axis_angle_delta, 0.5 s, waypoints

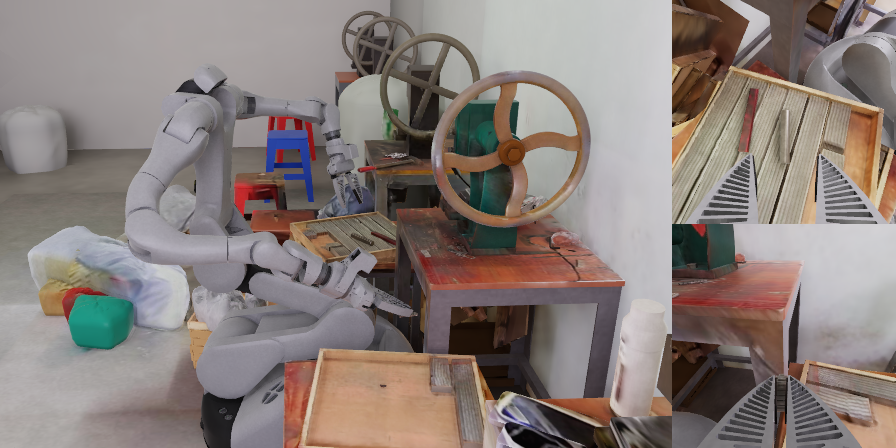R 555 -293 148, 82 28 -50, 32 -95 -1, 11. L 357 491 174, 30 -30 -90, -70 -71 0, 71. Camera 527 -1768 915, -9 93 -34, 99 10 0

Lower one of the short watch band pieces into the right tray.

right position: 0.8 -10.4 -6.8; rotation: -0.10 0.09 -0.99 5.1; gripper: 0.7
left position: 0.0 0.0 0.0; gripper: 7.2
